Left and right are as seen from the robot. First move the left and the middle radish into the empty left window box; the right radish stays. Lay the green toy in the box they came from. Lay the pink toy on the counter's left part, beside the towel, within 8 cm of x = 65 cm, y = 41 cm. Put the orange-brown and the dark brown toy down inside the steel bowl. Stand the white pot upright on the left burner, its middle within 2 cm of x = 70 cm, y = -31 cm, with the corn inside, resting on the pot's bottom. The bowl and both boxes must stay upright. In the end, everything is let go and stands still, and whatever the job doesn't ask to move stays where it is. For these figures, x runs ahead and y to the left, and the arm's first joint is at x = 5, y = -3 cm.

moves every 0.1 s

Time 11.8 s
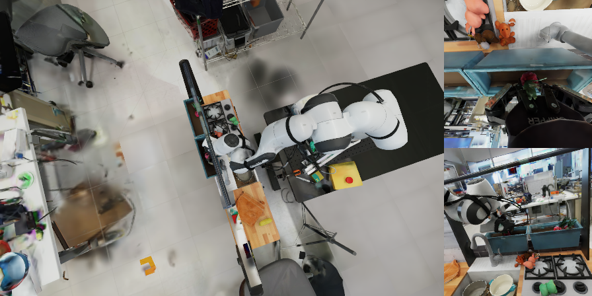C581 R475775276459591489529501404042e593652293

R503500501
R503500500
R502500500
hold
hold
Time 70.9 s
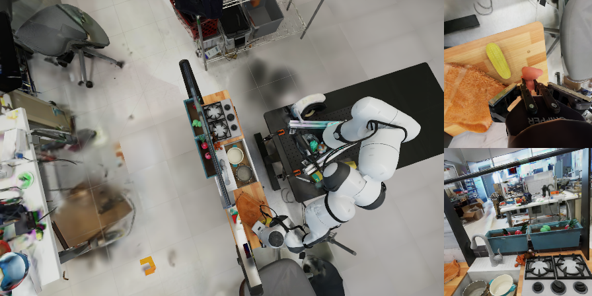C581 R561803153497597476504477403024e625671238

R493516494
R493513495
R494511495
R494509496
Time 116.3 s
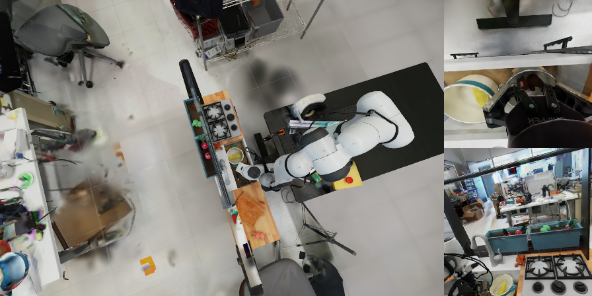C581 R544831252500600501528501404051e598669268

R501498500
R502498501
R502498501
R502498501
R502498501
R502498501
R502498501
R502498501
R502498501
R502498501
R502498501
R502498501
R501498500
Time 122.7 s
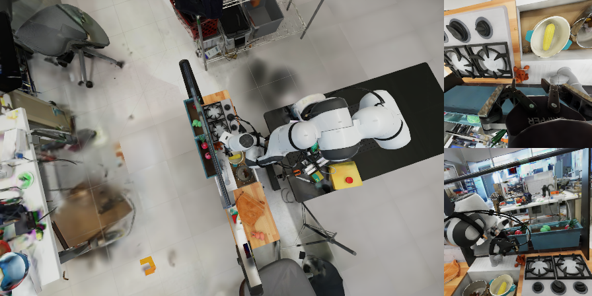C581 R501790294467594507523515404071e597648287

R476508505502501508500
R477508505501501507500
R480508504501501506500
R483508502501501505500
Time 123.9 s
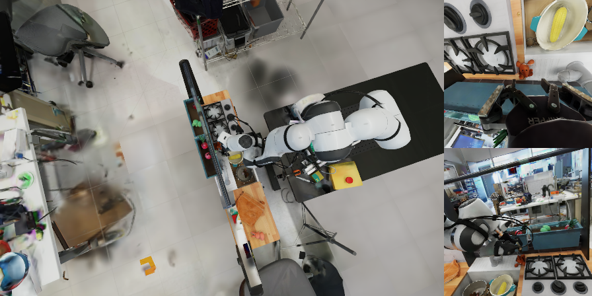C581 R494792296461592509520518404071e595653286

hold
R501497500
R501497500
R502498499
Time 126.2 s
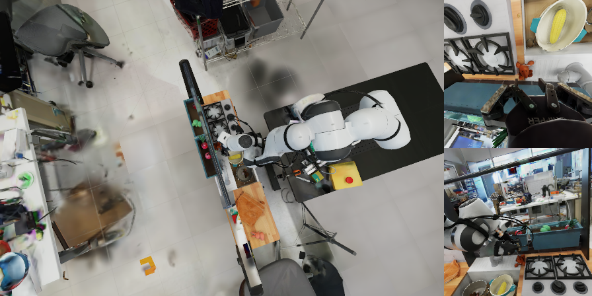C581 R495793296462592509521518404058e594654286

R484529500
R481531501
R480530502
R482525502
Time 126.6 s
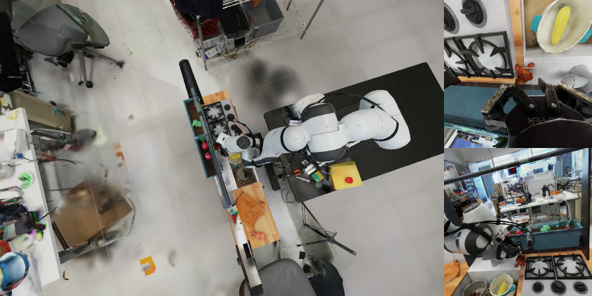C581 R494799295463592509521518404057e593659286

R482522502
R483520501
R484519501
R485519501
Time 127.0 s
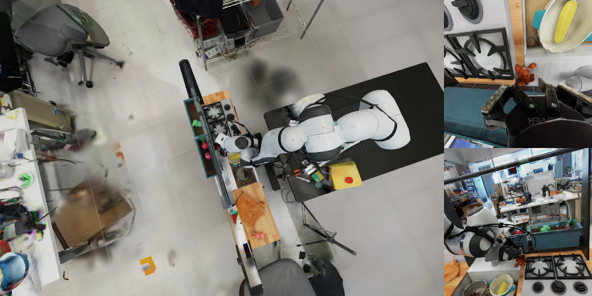C581 R492802296463592509521518404057e592663287

R485519501
R486519501
R487518501
R488515501
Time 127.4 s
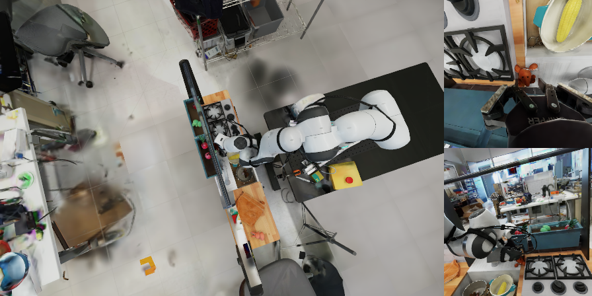C581 R491804296462592509521518404057e592666287

R489513501
R490511500
R490510500
R491510500
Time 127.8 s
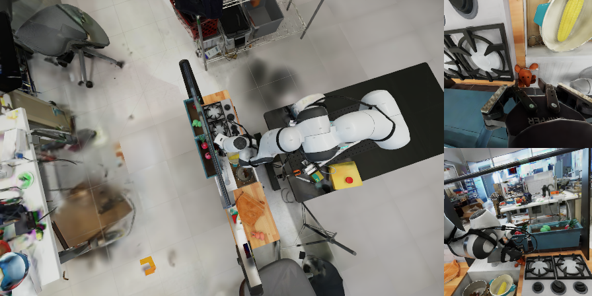C581 R490805296462592509521518404057e591667287

R491510500
R492509501
R494506500
R495503500
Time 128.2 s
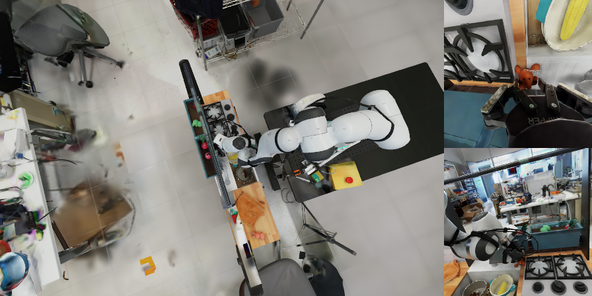C581 R489807296462592509521518404057e591670287

R497500499
R498498499
R500497499
R501498499
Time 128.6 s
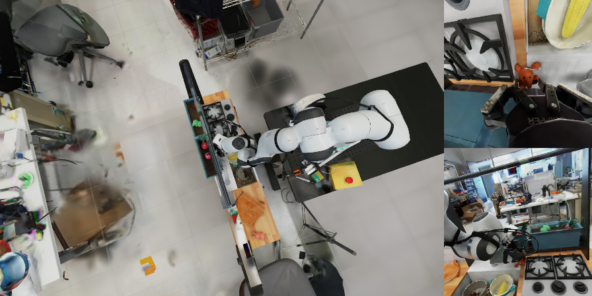C581 R487808296461592509521518404057e591671288

R502498500
R502498500
R502498500
R502498500
R502498500
R502498500
R502498500
R502498500
R502498500
R502498500
R503498500
R503499500
R502499500
hold
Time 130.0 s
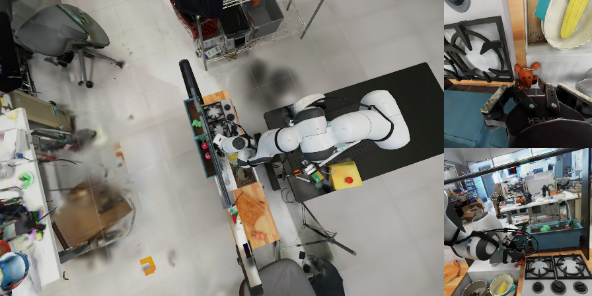C581 R488807296461592509520518404057e591670288

hold
hold
hold
hold
R500500500501499500460
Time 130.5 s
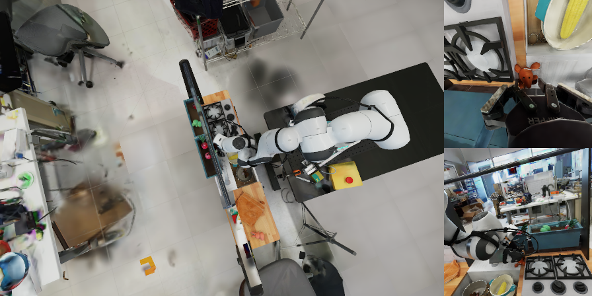C581 R488807296461592509520518404057e591670288

R500500500501499500460
R500500500501499500460
R500500500501499500460
R500500500501499500462
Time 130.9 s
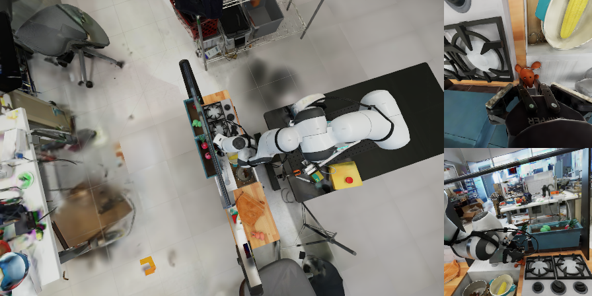C581 R488807296461592509520518404033e591670287

R500501500501499500465
R502502500501499499470
R502503501501500499473
R502503501500500499474
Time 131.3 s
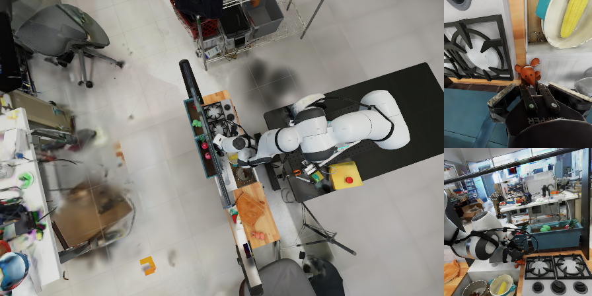C581 R488806296461592509521518404026e591670287

R501503501500500499474
R501503502
R501503501
R501503501
R501502501
R501502501
R500502501
R500502501
R500502501
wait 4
R505486502
R511471504
R523460502499500498490
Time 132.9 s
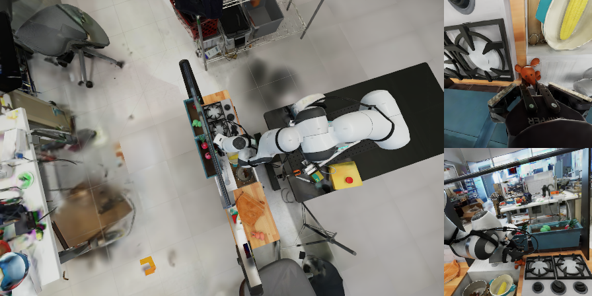C581 R489805297462592509521518404026e591667287

R533451500499500496490
R542455493497499491490
R549462485495498487490
R547470482494498486490
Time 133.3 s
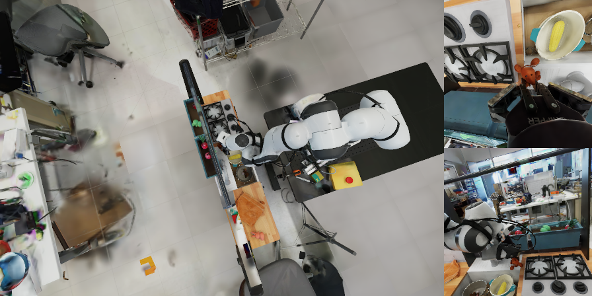C581 R500798296472596508524515404025e594655288

R546476479493498486490
R545480478493498486490
R543483477493498486490
R538485472495498490490
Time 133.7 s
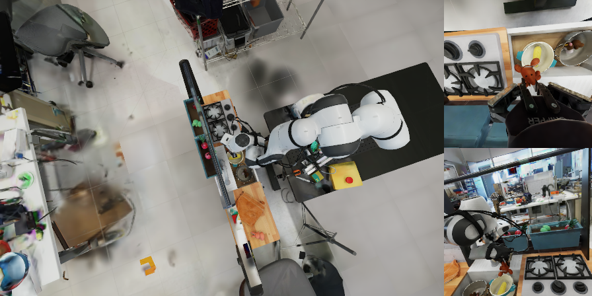C581 R515796290489599502527505404025e597646289

R533486466496498494490
R530488462497499496490
R526491458
R520492455
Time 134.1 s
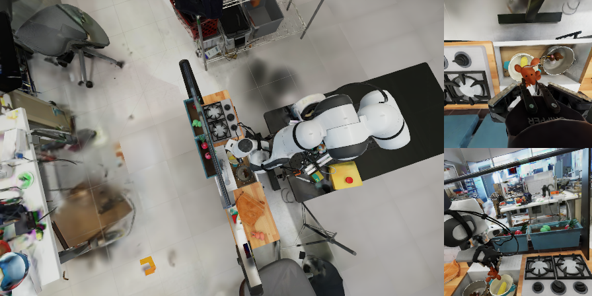C581 R524796282495600499530501405025e599643287

R516493452499502502490
R508491465499503503490
R506492466499503504490
R504492465500504505490
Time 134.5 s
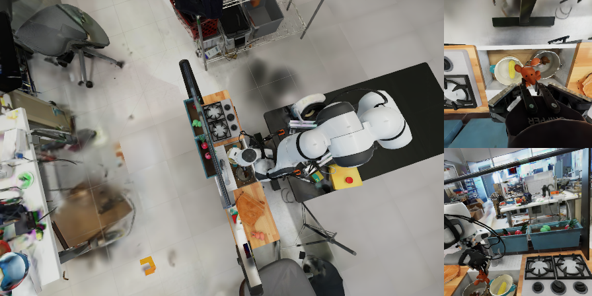C581 R531798269498600499531499405025e601642280

R505493460500504505490
R502493467500503505490
R502499466500503505490
R501505467500503505490
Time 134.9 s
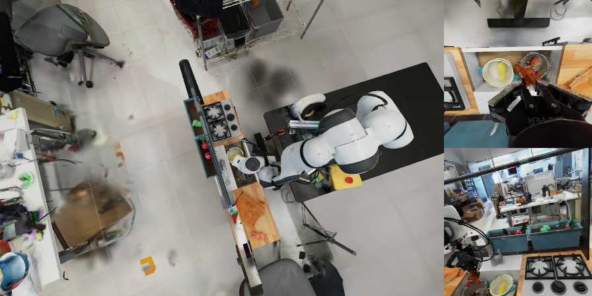C581 R536799258499600499531499405025e603642275

R498507472500504506490
R496518475500504506490
R494526478500503506490
R489535484499503506490
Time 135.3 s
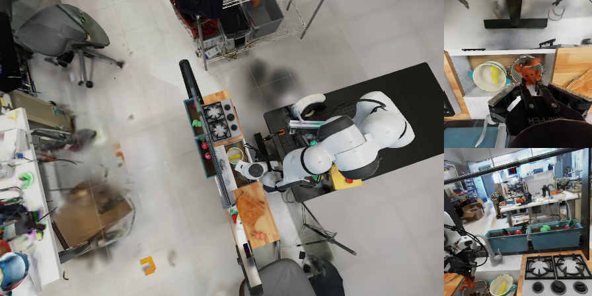C581 R540804252499600499531500405025e604646270

R485541487499503506490
R481542490499504506490
R480538491498504506490
R479532490498503506490
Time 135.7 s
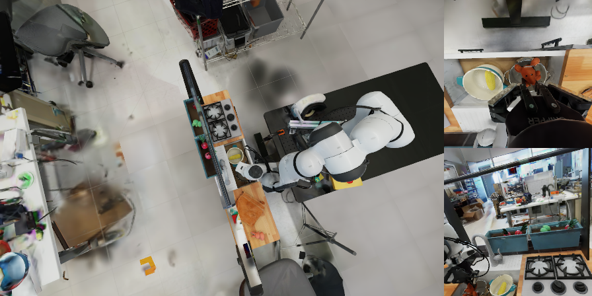C581 R542815252498600501531501405024e601655268

R479521489498503505490
R479516489497503505490
R479512489497504505490
R481512490497504505490
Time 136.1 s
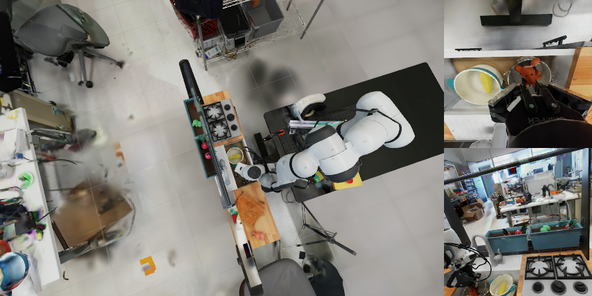C581 R541821251498600501531501405024e600661267

R482511491497504505490
R483511491497503505490
R483511491498503505490
R483511492498503505490
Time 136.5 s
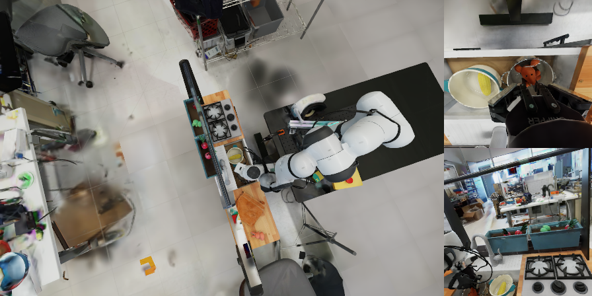C581 R540824251498600500531501405024e599663267

R483510492498503505490
R485509493498503505490
R486507493498504505490
R486505493498504505490
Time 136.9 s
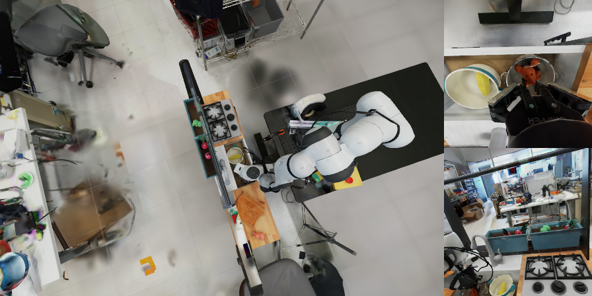C581 R540825251497600500531501405024e599665267

R487504493498504504490
R487504494498503504490
R488504494498503504490
R492504495498502503490
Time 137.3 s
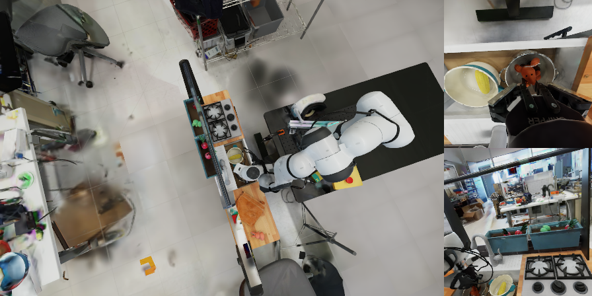C581 R537825250495600499529501404024e599666267

R495503497
R498503498
R499503498
R499503498
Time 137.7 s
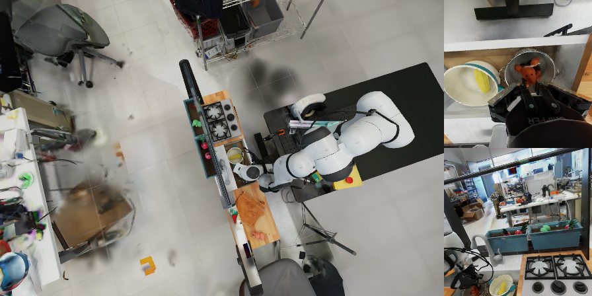C581 R536825250494600499528501404024e599666268

R499503498
R499503498500500500527
R500503498500500500527
R500503498500500500527
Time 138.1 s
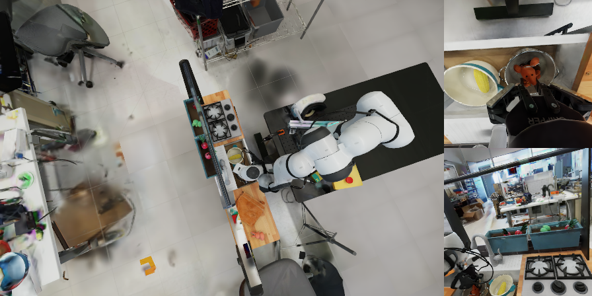C581 R536826249494600499528500404037e599667268

R500502499500500500518
R499499499500500501509
R498496499
R498495499
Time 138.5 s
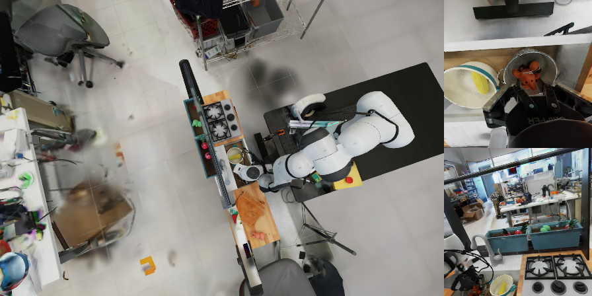C581 R536827249493600499528500404051e599668268

R499495500
R500496500
R501496500
R501496501
R501496501
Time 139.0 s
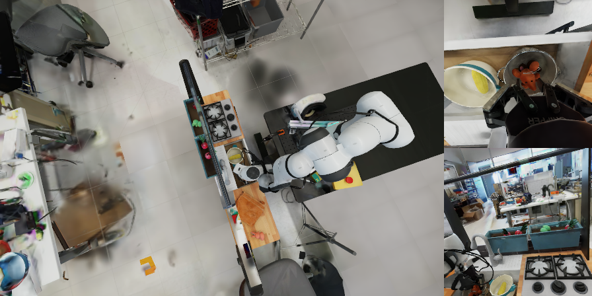C581 R536827249493600498528500404051e599667268

R502481501
R502466501
R504448503
R506435506
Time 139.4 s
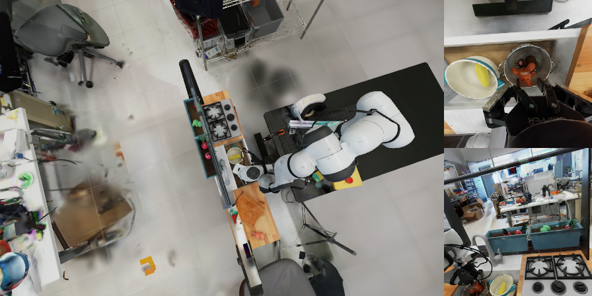C581 R534821248491600497528500404051e599664268

R510440515502495497500
R513449524502490496500
R515467530503482495500
R515481533503477495500
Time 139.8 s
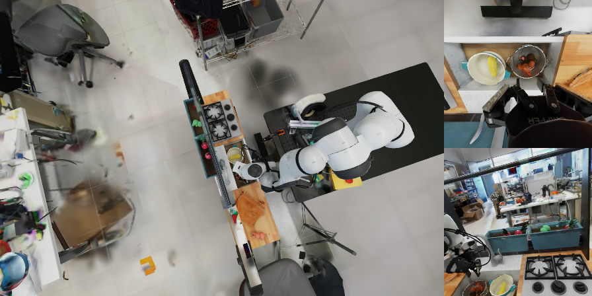C581 R533806250492600497533500406051e602650271

R513493535503474495500
R511500534502473495500
R510503533502472495510
R509504532502472496510
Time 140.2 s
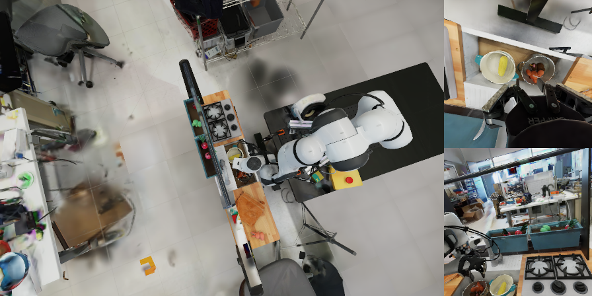C581 R535805262495600499557502418057e600647278

R507502522501479496508
R507502520501481496500
R506502518501482497500
R506503518501482497500
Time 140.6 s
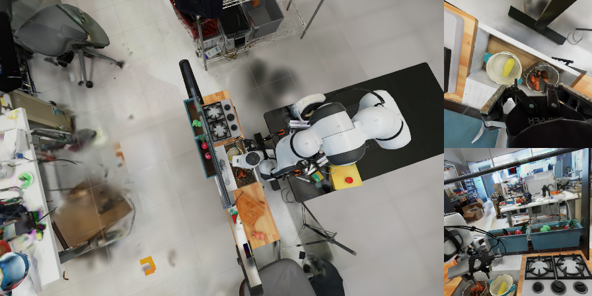C581 R535806268497600500571503429061e598647283

R506502514500486497500
R505502513500488497500
R505502511500488497500
R505502511500488497500
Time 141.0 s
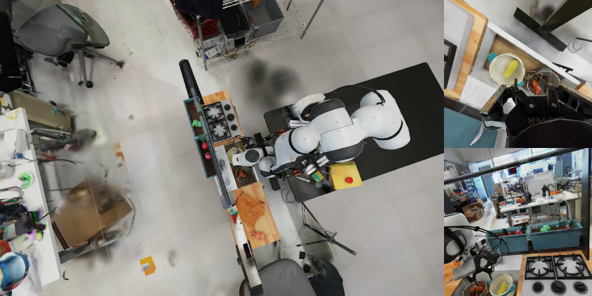C581 R536807271497600500578502437061e597647286

R505503511500489497500
R505503512500489497500
R505503512500489497500
R504503510500491498500
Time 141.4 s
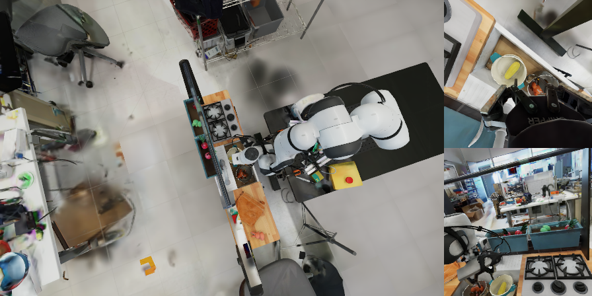C581 R536807274498600500582502443061e596647288

R504503506500493498500
R504502504500495498500
R504502502500496498500
R504502502500497498500
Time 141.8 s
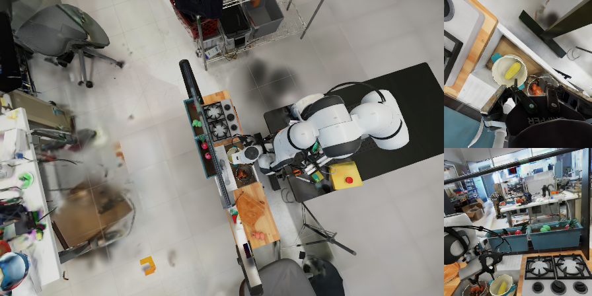C581 R536807275498600500584501445061e596647289

R504502502500497498500
R503502502500497498500
R502502502
R501501502
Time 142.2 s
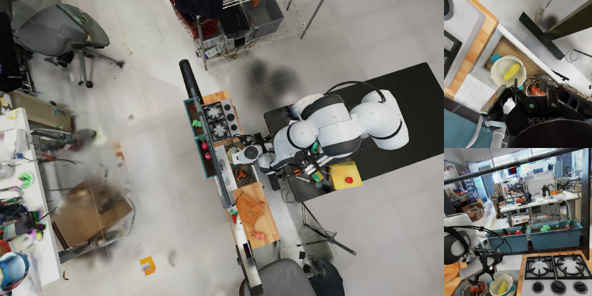C581 R537808276500600500585500448061e596647290

hold
hold
hold
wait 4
R499513500500501500470
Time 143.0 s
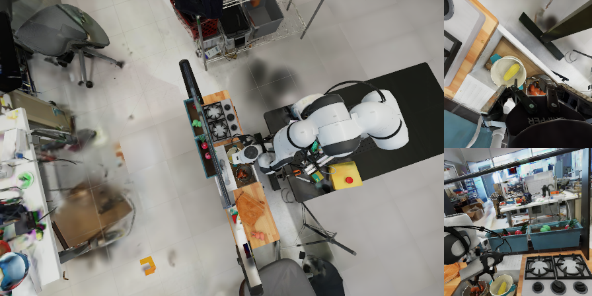C581 R537808276500600500585500448060e596648290

R499524500500501500470
R499526500500501501472
R497530500500501501482
R494529499500501502493
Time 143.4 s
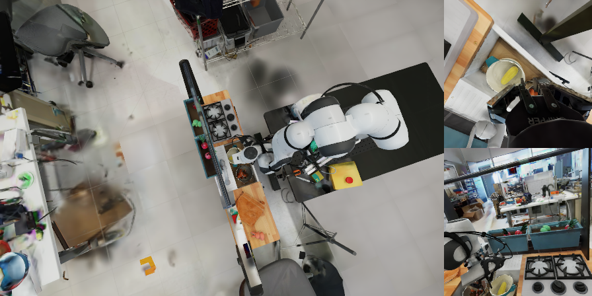C581 R539812276502600500585498448030e595651290

R491527499
R490521499
R491518499500501503500
R491516499500501503500
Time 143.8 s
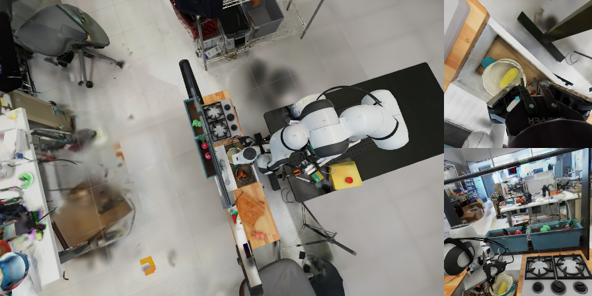C581 R539819276503600501585498448031e593656289

R492515499500501503500
R492515499500501503500
R492515500500501503500
R492515500500501503500
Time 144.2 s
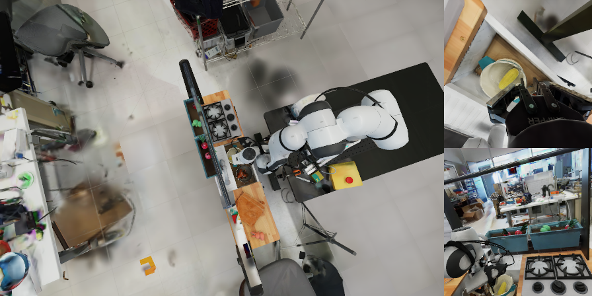C581 R539822276503600501585498448031e592659289

R492514500500501503500
R493511500500501503500
R493508500500501503500
R493506500500501503500
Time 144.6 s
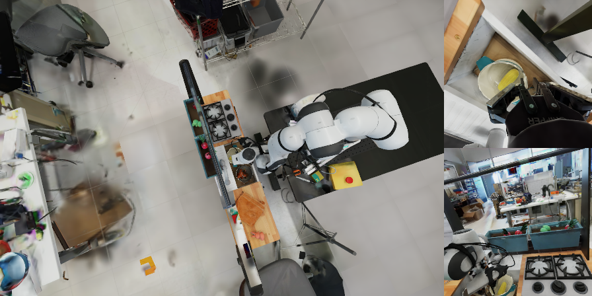C581 R539824276503600501585498448031e592661289

R493504500500501503500
R493504500500501503500
R495504500
R497503501
